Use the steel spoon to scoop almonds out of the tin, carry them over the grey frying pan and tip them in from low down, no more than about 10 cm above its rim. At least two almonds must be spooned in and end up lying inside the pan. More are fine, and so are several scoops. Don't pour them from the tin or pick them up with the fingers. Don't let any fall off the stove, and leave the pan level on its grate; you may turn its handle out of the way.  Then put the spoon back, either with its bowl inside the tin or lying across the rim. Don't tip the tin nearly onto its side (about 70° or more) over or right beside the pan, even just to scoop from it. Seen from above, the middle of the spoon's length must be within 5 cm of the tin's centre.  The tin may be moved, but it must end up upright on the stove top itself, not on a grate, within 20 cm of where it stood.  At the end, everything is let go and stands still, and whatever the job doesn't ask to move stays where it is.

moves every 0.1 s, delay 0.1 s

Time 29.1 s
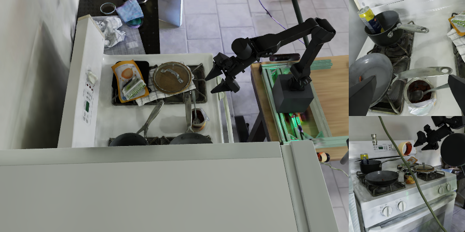C560 R535764442422553467481530593078

done
